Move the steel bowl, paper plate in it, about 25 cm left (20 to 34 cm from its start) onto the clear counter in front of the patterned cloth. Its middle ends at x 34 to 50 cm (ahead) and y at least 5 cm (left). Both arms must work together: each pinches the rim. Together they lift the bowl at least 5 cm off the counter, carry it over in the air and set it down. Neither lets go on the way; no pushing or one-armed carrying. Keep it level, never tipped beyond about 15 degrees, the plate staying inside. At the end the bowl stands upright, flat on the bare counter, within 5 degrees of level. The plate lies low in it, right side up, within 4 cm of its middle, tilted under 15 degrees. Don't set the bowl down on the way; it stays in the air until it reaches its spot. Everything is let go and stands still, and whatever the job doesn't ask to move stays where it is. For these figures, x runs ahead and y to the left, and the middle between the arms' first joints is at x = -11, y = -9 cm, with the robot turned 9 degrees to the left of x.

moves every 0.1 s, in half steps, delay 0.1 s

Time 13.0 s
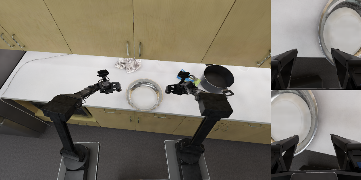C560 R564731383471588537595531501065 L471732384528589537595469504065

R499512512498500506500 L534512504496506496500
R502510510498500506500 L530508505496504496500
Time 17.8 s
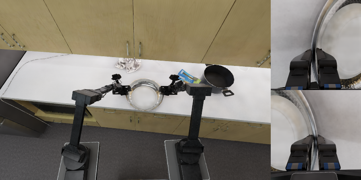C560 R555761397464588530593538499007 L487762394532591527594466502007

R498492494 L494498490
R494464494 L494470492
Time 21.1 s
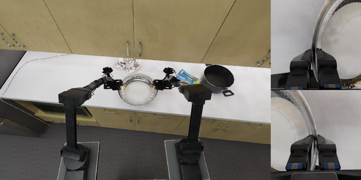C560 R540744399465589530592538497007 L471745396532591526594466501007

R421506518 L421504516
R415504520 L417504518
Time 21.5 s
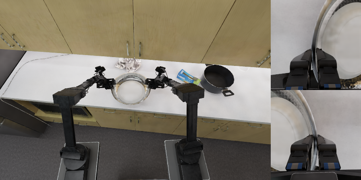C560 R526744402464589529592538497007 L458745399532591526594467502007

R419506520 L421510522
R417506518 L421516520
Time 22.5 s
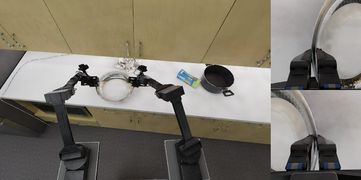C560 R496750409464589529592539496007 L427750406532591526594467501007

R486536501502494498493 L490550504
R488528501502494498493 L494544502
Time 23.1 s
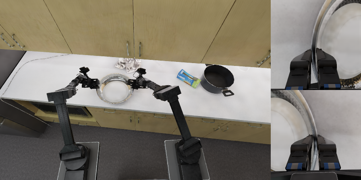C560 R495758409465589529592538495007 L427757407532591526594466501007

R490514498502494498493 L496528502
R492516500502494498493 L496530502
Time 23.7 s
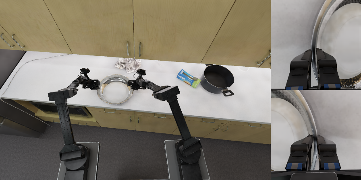C560 R495761409465589529592538495007 L427760407532591526594466501007

R494504500502494498493 L494518500
R492504498502494498493 L494518500
R492502500502494498493 L496518500
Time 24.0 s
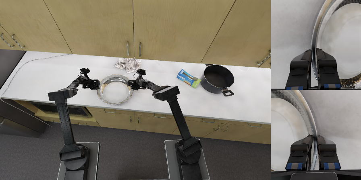C560 R495761410465589529592538495007 L426760407532591526594466501007

R492502496502494498493 L498516498
R494502496 L496514494
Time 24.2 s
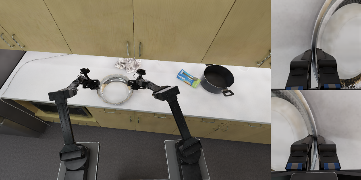C560 R495761410465589529593538496007 L426761407532591526594466501007

R494502494 L496512494
R494502494 L496508496
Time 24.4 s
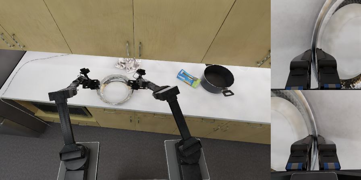C560 R494761410465589530593537497007 L426761408533591526594466501007

R496502494 L498510494
R496502494 L498508494
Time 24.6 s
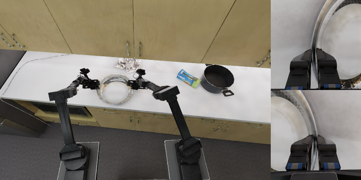C560 R494761410465589530593537498007 L426761408533591526594466502007

R498502496 L498506492
R498504496 L502506492
R498502496 L500506494
R496502498 L502504494
R498502496 L500506494
R498504496 L500506494
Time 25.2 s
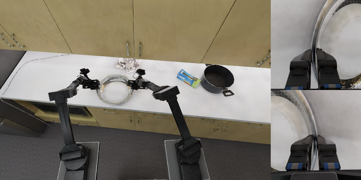C560 R494761410465589530593537498007 L426761408532591526594466502007

R498502496 L500504496
R498504496 L500502496
R498502496 L502502496
R498504496
R498502496
R498506494
R498504496
R498504496498500500523 L502500498500500500523
R500502496498500500523 L502500498500500500523
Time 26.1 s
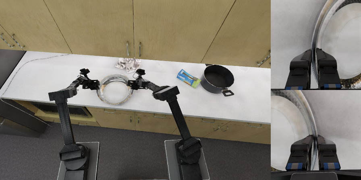C560 R494761410465589529593537499009 L426762407532591525594466503010

R502500500500500500517 L502494504502500500517
R513498511 L499488512
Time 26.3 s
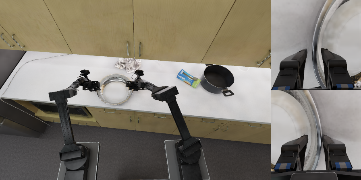C560 R491762407464589527593537501029 L426764405532592524594466503029

R521496517502506502500 L499488512
R519496517 L499488512
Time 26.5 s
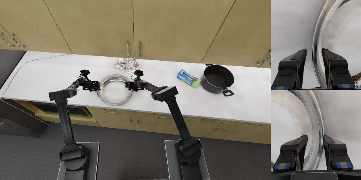C560 R491762407464589528593537499029 L426764405532592524594466503029

R515496513 L502488510
R510490502500500500517 L498480508504500500517
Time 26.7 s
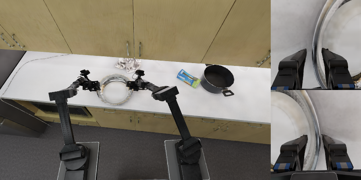C560 R493762408464589528593538498029 L426764405532591524594466503029

R506478496502498500517 L492470504502500500517
R515452487502498500528 L482444497502500500528
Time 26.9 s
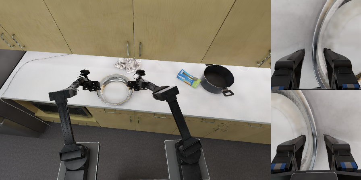C560 R494762408465589528593537498041 L426763406532591525594466503040

R521420485504500500520 L471424487502500502520
R527402485504500502510 L463412482502500502511
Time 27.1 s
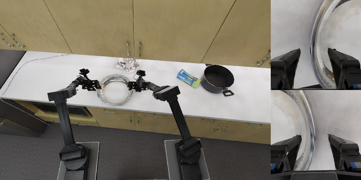C560 R496760406465590527593537498059 L425759405533591525594466503058

R527402483 L459412480
R523422487 L471434483
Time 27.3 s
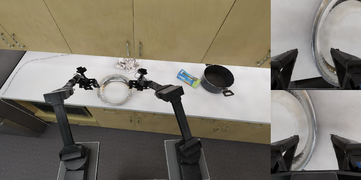C560 R498752404465590528593537498064 L422752404532591525594466502064

R512442491 L481452487
R504466494 L490474494
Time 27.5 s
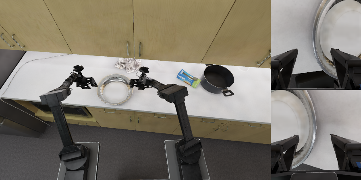C560 R500747403465589528593537498064 L419747403532591525594466502064

R500478500 L494486496
R500484502 L498490496
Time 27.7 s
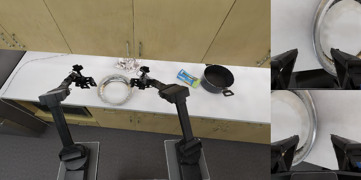C560 R501745402465589528593537498064 L419746402532591525594466502064

R498484504 L498492498
R498486502 L496492498
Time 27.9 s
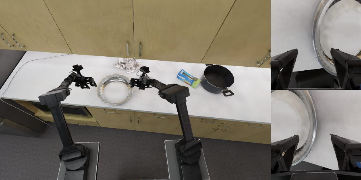C560 R501745402465589528593537498064 L419745402532591525594466502064

R500486504 L496492500
R500486504 L498496498
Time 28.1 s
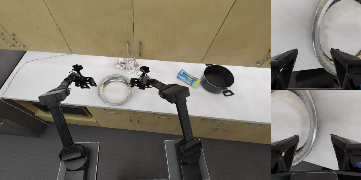C560 R501745402465589528593537498064 L419745402532591525594466502064

R498492502
hold
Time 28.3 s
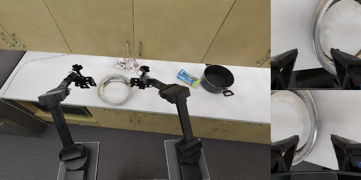C560 R500744403464589528593538499064 L419744402532591525594466502064

hold
hold
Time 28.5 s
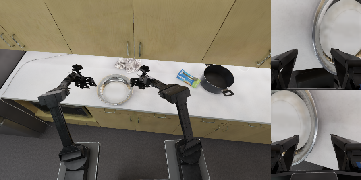C560 R500743403464589528593538499064 L419744402532591525594466502064

hold
hold
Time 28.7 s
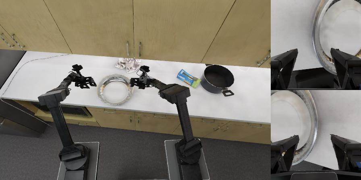C560 R500743403464589528593538499064 L419744402532591525594466502064

hold
hold
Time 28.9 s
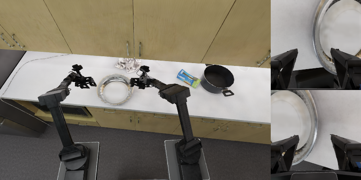C560 R500743403464589528593538499064 L419744402532591525594466502064

hold
hold
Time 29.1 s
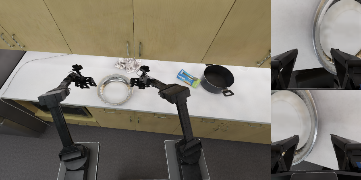C560 R500743403464589528593538499064 L419744402532591525594466502064

hold
hold
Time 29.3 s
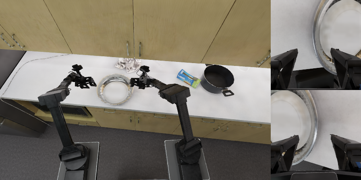C560 R500743403464589528593538499064 L419744402532591525594467502064

hold
hold
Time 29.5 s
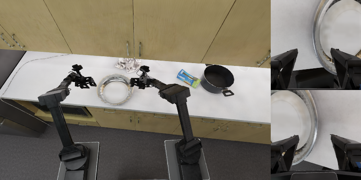C560 R500743403464589528593538499064 L419744402532591525594467502064

done
